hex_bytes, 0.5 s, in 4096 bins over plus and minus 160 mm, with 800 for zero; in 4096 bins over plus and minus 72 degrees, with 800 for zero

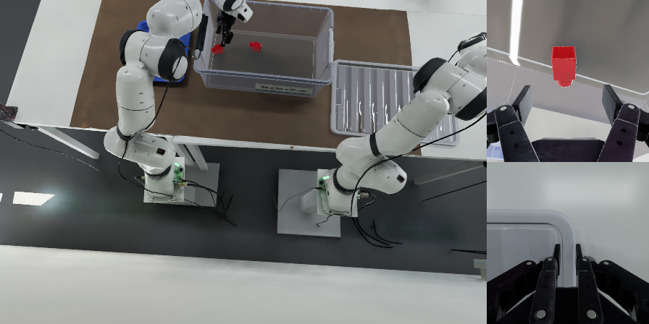R 1017 1160 721, 3 97 26, 99 0 -10, 21. L -96 1091 885, -32 94 -13, 29 -4 -96, 74. Camera 1180, 1 97 26, 100 -1 0

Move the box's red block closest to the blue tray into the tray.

800800800800800800FF189C8049B57FF7FD8032AB
